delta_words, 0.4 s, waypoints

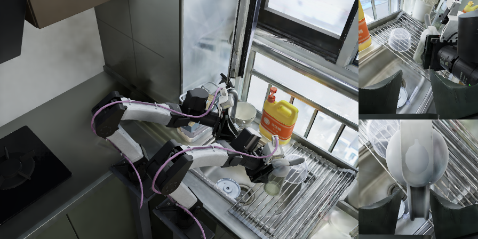R 316 1012 708, 81 58 6, 8 -1 -100, 50. L 209 904 805, 96 19 -21, -16 -27 -95, 50. Camera 1126, 0 71 70, 100 0 0

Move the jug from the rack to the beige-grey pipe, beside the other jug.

R right 1 down 1 near 2 tipaway 0 open 1 L right 0 open 1
